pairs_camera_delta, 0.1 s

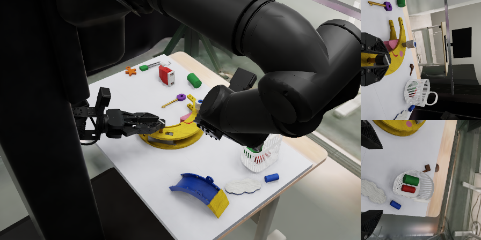R 162 52 1009, 34 29 89, 80 42 -44, 108. L -77 9 1170, 93 -1 38, 28 69 -67, 24. Camera 898, 0 -73 -68

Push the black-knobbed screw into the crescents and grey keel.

R: position x=+0 y=+0 z=+0 | L: position x=+0 y=+3 z=+4 rotation rx=+0.0 ry=-0.1 rz=+0.1 grip=-24
